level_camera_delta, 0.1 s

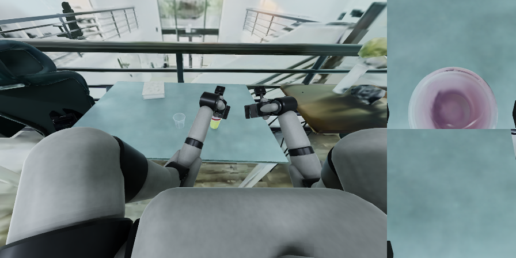R 339 417 526, 13 67 73, 98 -20 1, 89. L 132 426 534, 30 70 65, 91 -1 -41, 90. Base. Camera 554, 1 73 68, 100 -1 0

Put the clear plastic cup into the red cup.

R500500500500500500500 L470489497501494500501 B500500500
